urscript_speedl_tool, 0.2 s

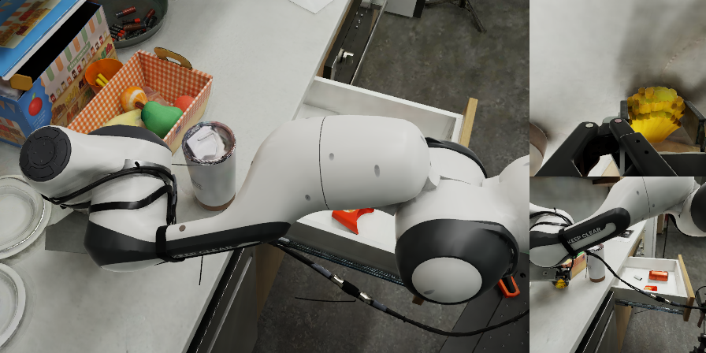R -249 828 494, 4 94 34, -99 0 11, 53. Camera 1041, 0 83 56, 100 0 0

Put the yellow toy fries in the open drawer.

speedl(in_tool([0.049, -0.014, -0.135, 0.02, 0.01, -0.01]), a=5)
rq_move(169)
